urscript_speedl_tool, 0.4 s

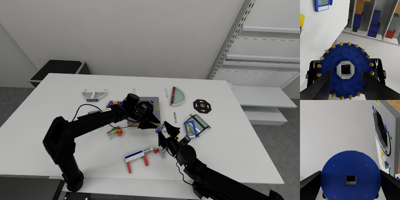R 84 583 300, -46 -3 89, -29 95 -12, 80. L 55 574 312, 91 24 -32, 29 -95 12, 41. Camera 739, 3 77 64, 100 -3 0

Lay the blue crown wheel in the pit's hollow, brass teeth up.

speedl(in_tool([0.000, 0.000, 0.000, 0.00, 0.00, 0.00]), a=5) # right
rq_move(143) # right
speedl(in_tool([-0.001, 0.000, 0.021, 0.00, 0.00, 0.00]), a=5) # left
rq_move(140) # left
